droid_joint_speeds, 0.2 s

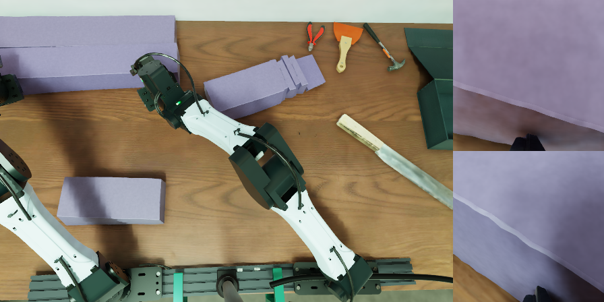R joints 44 153 121 -5 7 6, 518 203 39, 63 46 -62, 57 -82 -1, 0. L joints 34 140 109 -25 12 16, 499 576 38, 54 18 -83, 29 -96 -2, 0. Camera 64 30 785, 32 -4 -95, -3 -100 4

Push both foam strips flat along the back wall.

[-0.01, 0.03, -0.01, 0.15, 0.01, 0.00, 1.00, -0.02, 0.10, 0.18, -0.07, -0.01, -0.01, 1.00]
